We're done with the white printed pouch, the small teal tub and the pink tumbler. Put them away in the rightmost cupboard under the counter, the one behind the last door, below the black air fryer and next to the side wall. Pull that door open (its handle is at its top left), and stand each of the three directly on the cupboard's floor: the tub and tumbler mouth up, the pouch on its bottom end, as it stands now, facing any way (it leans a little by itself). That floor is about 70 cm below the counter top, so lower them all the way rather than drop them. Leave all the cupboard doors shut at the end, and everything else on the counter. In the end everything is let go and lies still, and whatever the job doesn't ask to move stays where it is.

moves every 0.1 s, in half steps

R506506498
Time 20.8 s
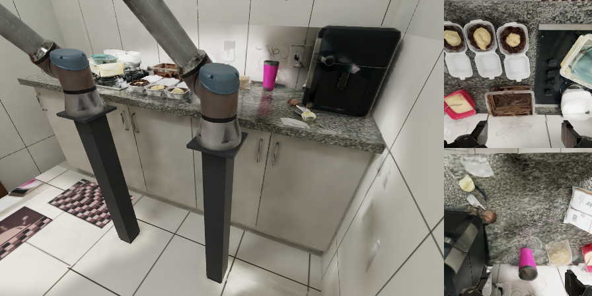C533 R549494488517588544407500537087 L380493555520587545407502538088

R521520495498498501500
R546542486497498503500
R576570475494496506500
R605600461493494509500
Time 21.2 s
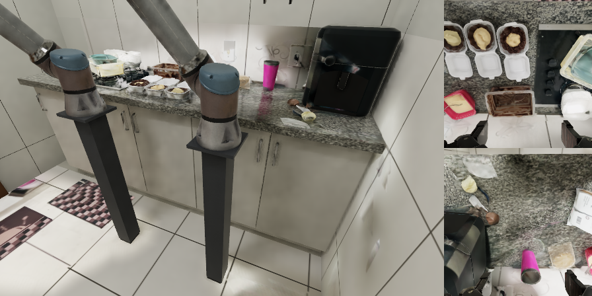C533 R552497487517588544407500536087 L380493555520587545407502538088

R628628442494492513500
R646652421496490514500
R652672397499488515500
R618638414500490513500
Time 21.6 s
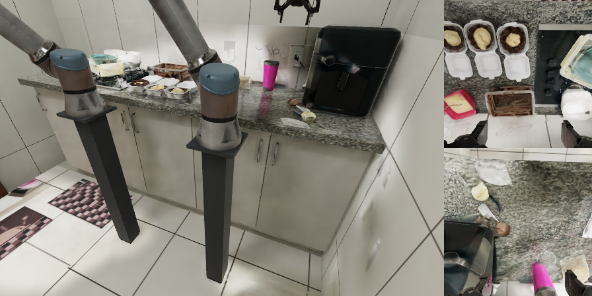C533 R568512480511590541406496533087 L380493555520587545407502538088

R613648399505490513500
R605658382509492514500
R603676359515492512500
R594688341521492512500
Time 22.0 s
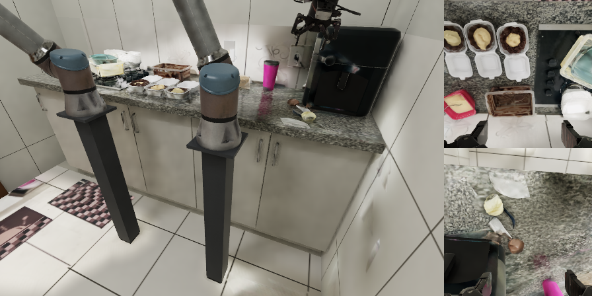C533 R583534464503590544405489528087 L380493555520587545407502538088

R568646374518494509500
R552644371521496505500
R536640373524498502500
R525644366529500498500
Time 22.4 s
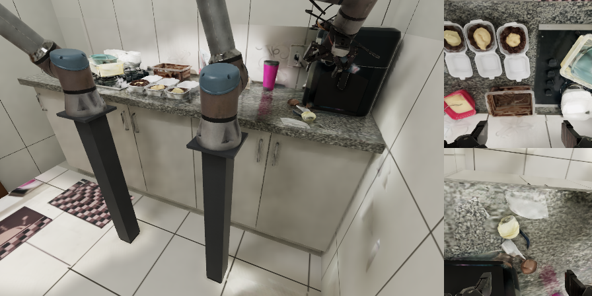C533 R591552448499586552404484525087 L380493555520587545407502538088

R515644368532500495500
R505632375533502491500
R496616393530504489500
R492596412528504488500
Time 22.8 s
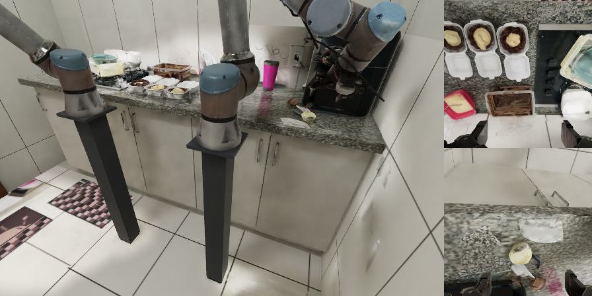C533 R592568433502578562404484523087 L380493555520587545407502538088

R490576431521504488500
R491554452516504490500
R493534469511504494500
R496520482505502496500
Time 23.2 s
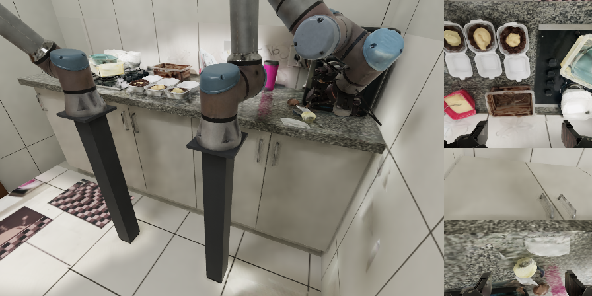C533 R591576426506573568404486524087 L380493555520587545407502538088

R497510491
R499504496
hold
hold
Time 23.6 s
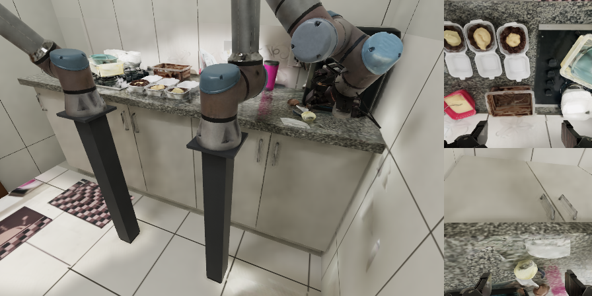C533 R591576426506573568404486524087 L380493555520587545407502538088

hold
R501506497
R502516493504498501500
R502536487509496501500
R501558478513494502500
R498582471518492502500
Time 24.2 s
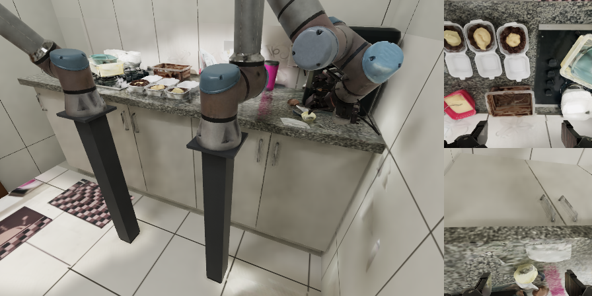C533 R591580424505571571404485522087 L380493555520587545407502538088

R494604466523490500500
R487624464527488499500
R478642468533488497500
R468656475538488495500
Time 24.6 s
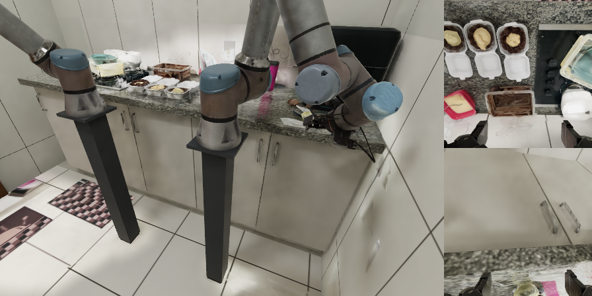C533 R589594420502562578403483516087 L380493555520587545407502538088

R455666486542490493500
R443670501545492490500
R432668518548494487500
R424662536549496483500
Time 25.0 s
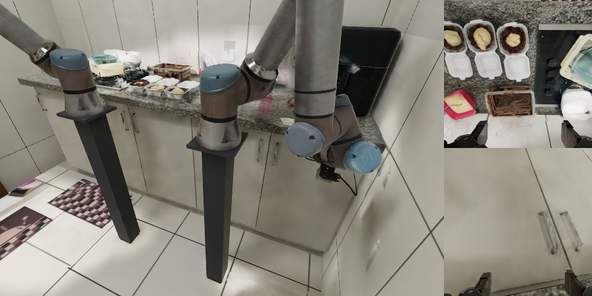C533 R583614420500547588402484509087 L380493555520587545407502538088

R417650553550500480500
R416634568548502479500
R418616580545504478500
R423598587543506478500
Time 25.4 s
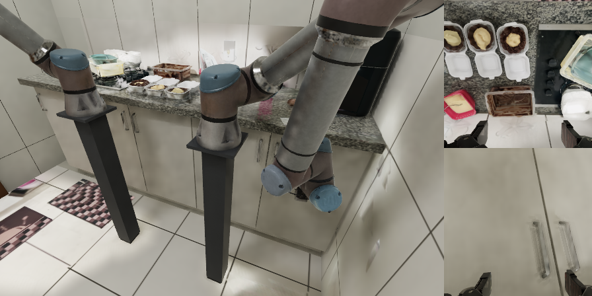C533 R573631427504528596401491507087 L380493555520587545407502538088

R431580586539508478500
R440562581533508480500
R453546570526508484500
R466530553519506489500
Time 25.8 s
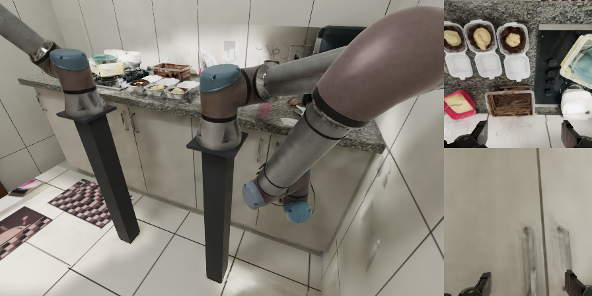C533 R566639436509513599400498509087 L380493555520587545407502538088

R479518535513504493500
R488510519507502495500
R494506508
R497504503
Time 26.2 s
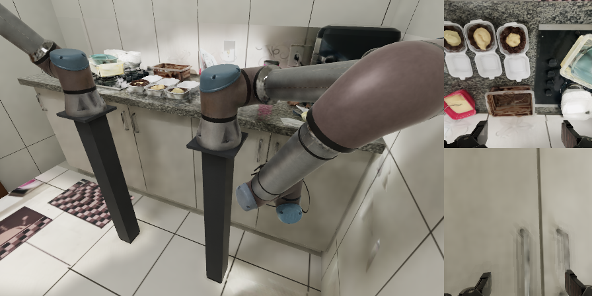C533 R564641440510509599401500510087 L380493555520587545407502538088

hold
hold
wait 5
R504502524
R507506568
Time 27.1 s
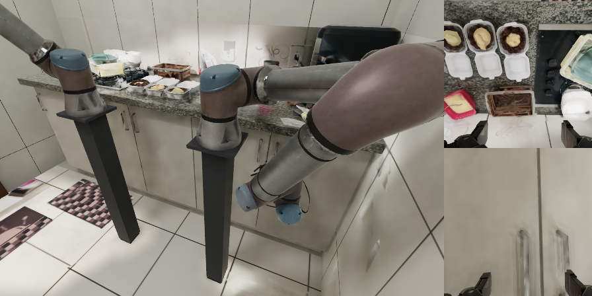C533 R564642440510509599401500510087 L380493555520587545407502538088

R507508591
R505504581
R502502559
R499500534
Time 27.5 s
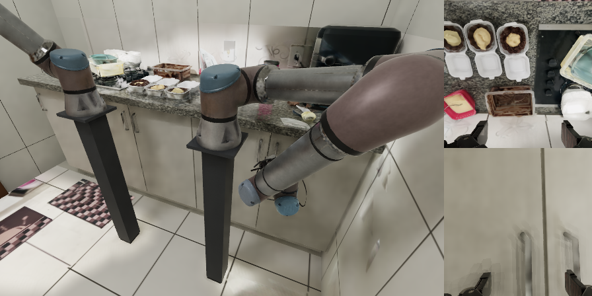C533 R565643449510509599401500510087 L380493555520587545407502538088

R498498520
R500498511
R500498506
hold
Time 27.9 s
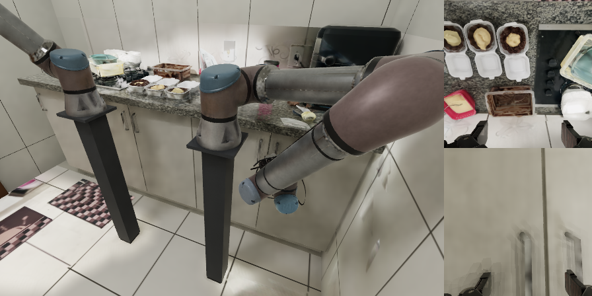C533 R565642451510509599401500510087 L380493555520587545407502538088

hold
hold
hold
hold
R499500498500500500460
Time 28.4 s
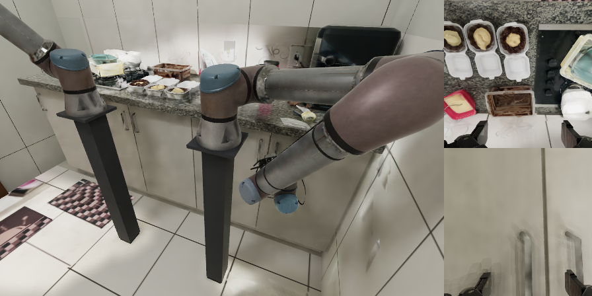C533 R565642451510509599401500510087 L380493555520587545407502538088

R499500498500500500460
R499500498500500500460
hold
R500500500500500500460
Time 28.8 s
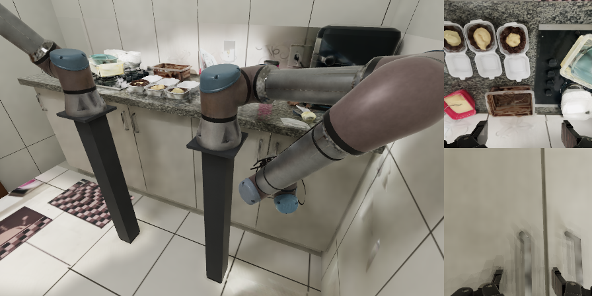C533 R565642451510508599401500510054 L380493555520587545407502538088

R500500500500500500460
R500500500500500500460
R500500500500500500460
R500500500500500500463
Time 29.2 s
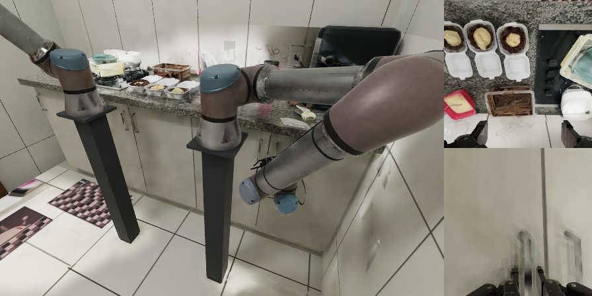C533 R565642451510508599401500510018 L380493555520587545407502538088

R500500500500500500476
R498500501500500500489
R498500501500500500489
R498500501500500500489
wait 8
R496500489500498500490
R492500477
R489500468500494500490
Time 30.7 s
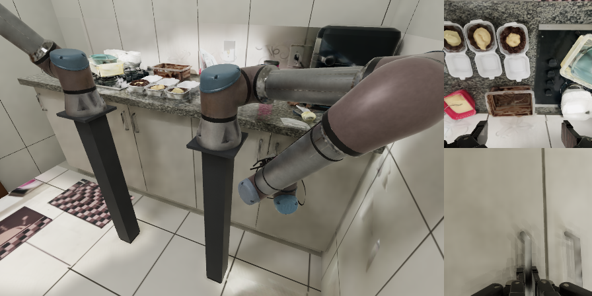C533 R564642450511508599401500511011 L380493555520587545407502538088

R487500458500494500490
R486500454500492500490
R485500452500492500490
R487500458500494500490
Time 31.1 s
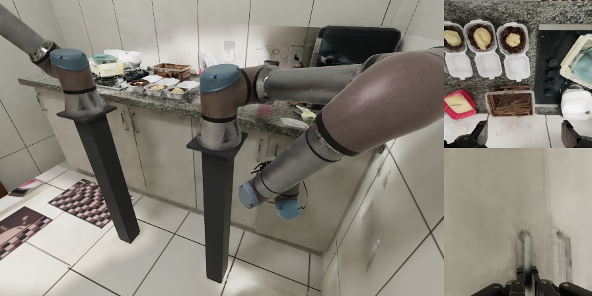C533 R563642445508508599400500508011 L380493555520587545407502538088

R489500457500494500490
R489500457
R490500455500494500490
R491500452498494501490
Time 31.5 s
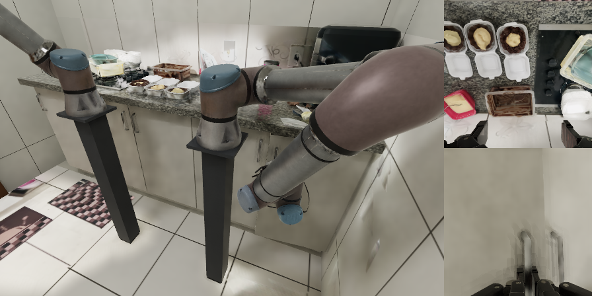C533 R562642440506508599400500506011 L380493555520587545407502538088

R491500450498494501490
R491500450498494501490
R493500456
R495500455500494500490
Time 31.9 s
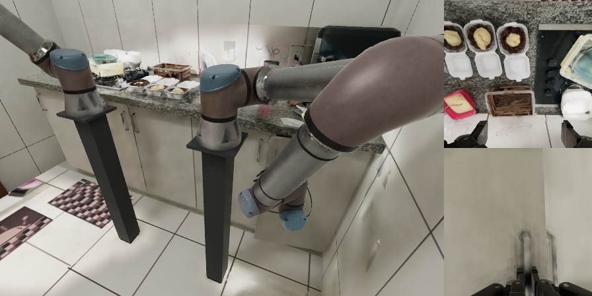C533 R561642434504509600400500504010 L380493555520587545407502538088

R495500455
R496500453500494500490
R497500450
R497500450500494500490
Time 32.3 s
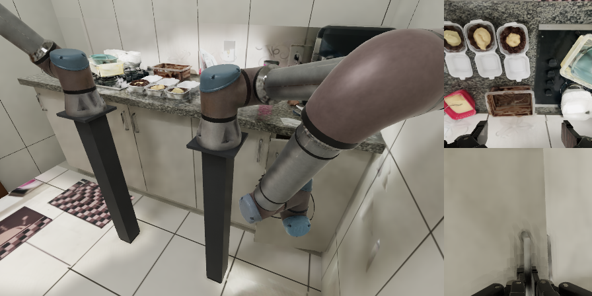C533 R560642429501509600400500501010 L380493555520587545407502538088

R496500448
R499500456
R499500456499496498490
R501500455499494498491
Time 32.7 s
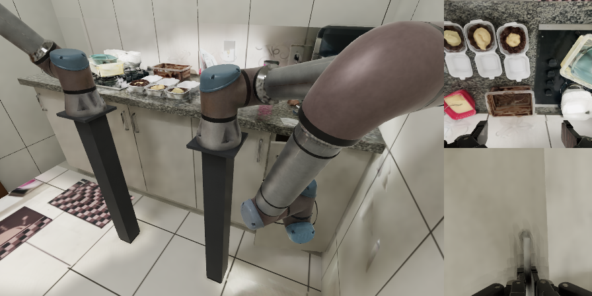C533 R560642424500508600400500500010 L380493555520587545407502538088

R502500453
R503500450
R503500448500494500491
R503500448
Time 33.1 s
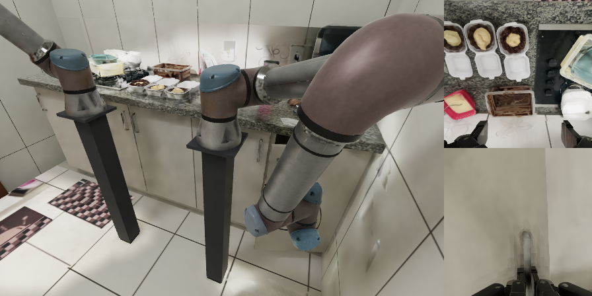C533 R560642418497508600400500497010 L380493555520587545407502538088

R503500454
R502500465
R503500478
R502500487498498501519
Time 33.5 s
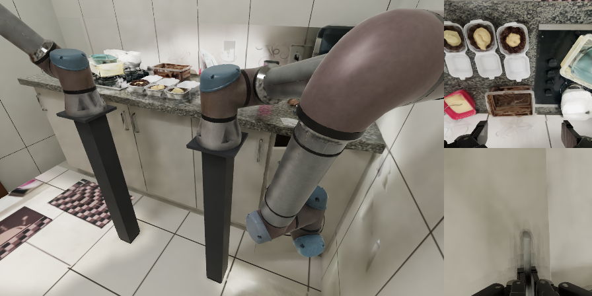C533 R560642414496508600400500496010 L380493555520587545407502538088

R501500491498498501519
R502500493498500501519
R501500496500500500519
R503486478500500500511
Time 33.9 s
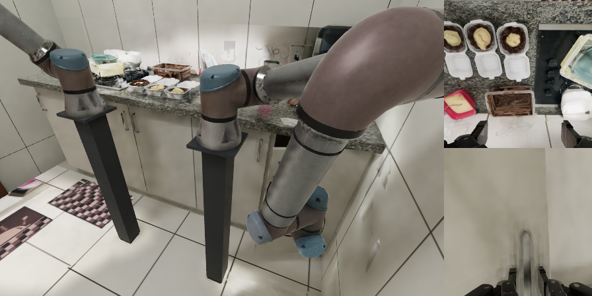C533 R560642414496508600400500496028 L380493555520587545407502538088

R504470458
R501462455492498501500
R497458456484498502500
R494452464469496502500
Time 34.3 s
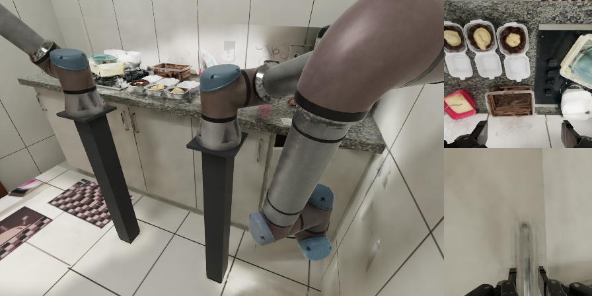C533 R560638409495511599400499495028 L380493555520587545407502538088

R490446472459494504500
R488440479449492505472
R488436483443492506472
R488432491438490505472
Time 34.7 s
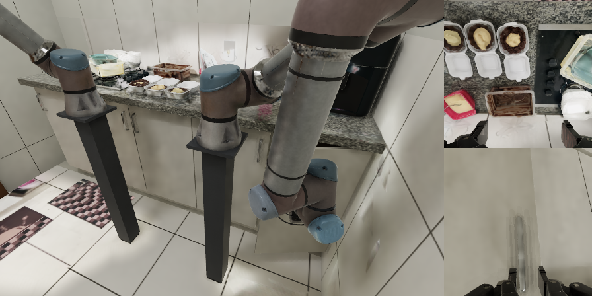C533 R559631405492530595400496493022 L380493555520587545407502538088

R489430498436488506490
R490428508436488504485
R491426516436486504500
R490424527436486504500
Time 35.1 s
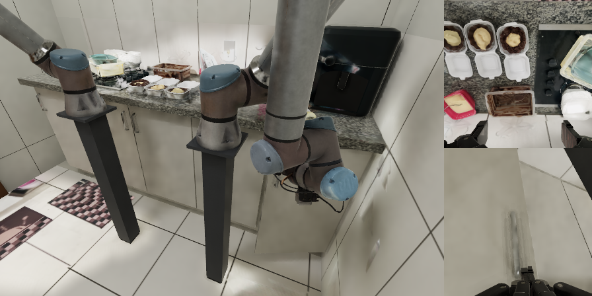C533 R558622406486554583401491489001 L380493555520587545407502538088

R491422535435486502500
R491418548435486502500
R493414558435484502500
R493408577439484501500
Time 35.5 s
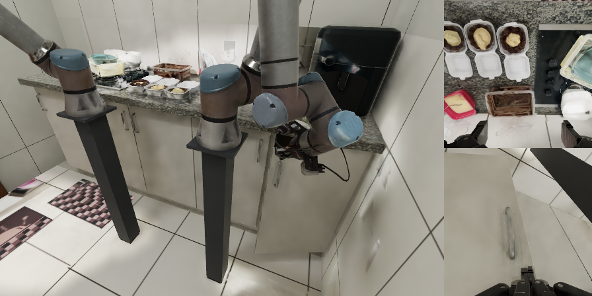C533 R557612411480574564402487486001 L380493555520587545407502538088

R492404592441484500500
R491412594451486498500
R492422592459488498500
R492444568472492499500
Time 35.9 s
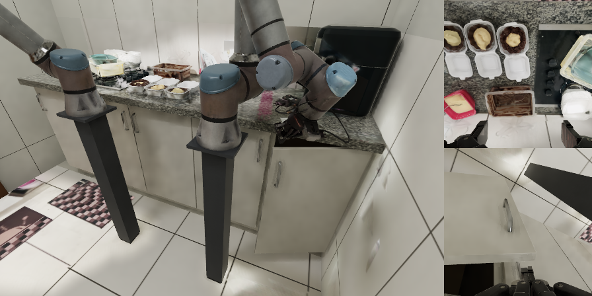C533 R556602421477586545403483483001 L380493555520587545407502538088

R493464547483496500500
R495480527491498499500
R496490514
R498496507
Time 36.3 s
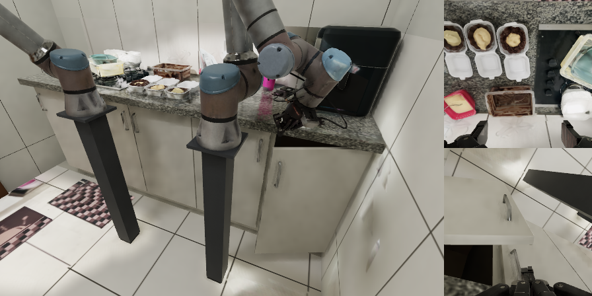C533 R556598425477589540403483483001 L380493555520587545407502538088

R499500504
hold
hold
hold
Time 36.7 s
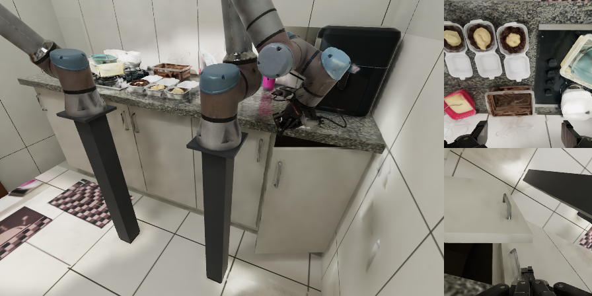C533 R556598426477589540403483483001 L380493555520587545407502538088

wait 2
R500510500
R503536501
R502568506
R498594513
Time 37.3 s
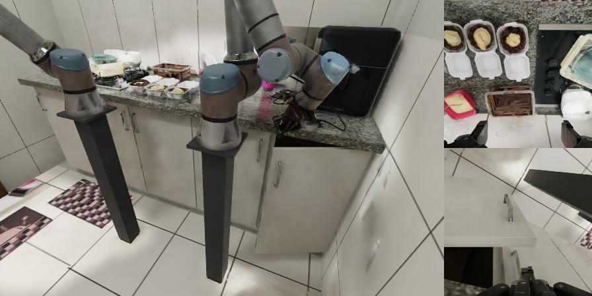C533 R556602426477589540403483483001 L380493555520587545407502538088

R493602517
R490588519
R490562514
R493538509
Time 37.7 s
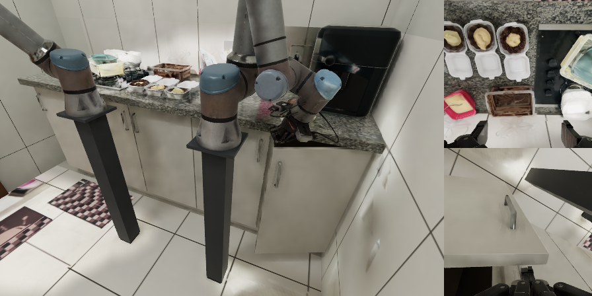C533 R555613428477589540403483483001 L380493555520587545407502538088

R496520506
R499510503
R499504503
hold
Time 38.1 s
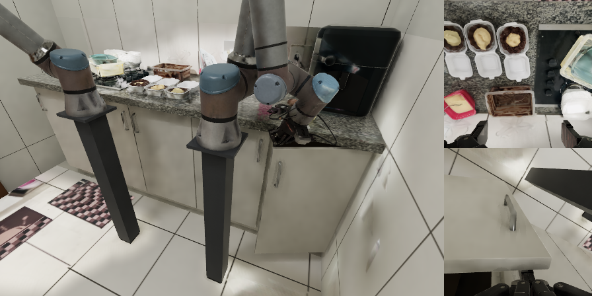C533 R555615428477589540403483483001 L380493555520587545407502538088

hold
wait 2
R514498486500504500500
R552498448500514500500
R602496387500528500500
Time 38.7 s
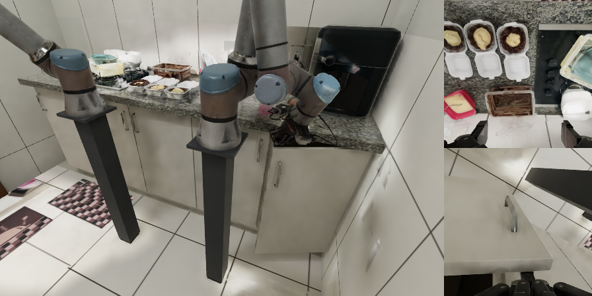C533 R556615428477589540403483483001 L380493555520587545407502538088

R652496312500544500500
R633496330500538500500
R646498272500548500500
R603498323500536500500
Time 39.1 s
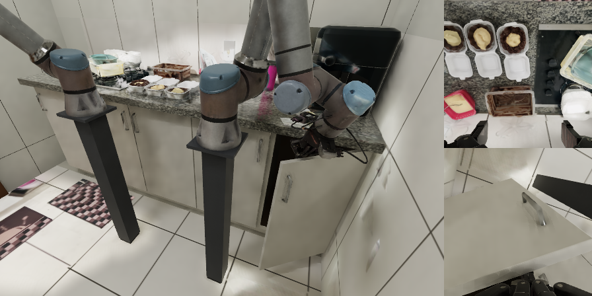C533 R574614406485589544402483501001 L380493555520587545407502538088

R609500268500544500500
R601500222500552500500
R577500267500542500500
R561502241500546500500
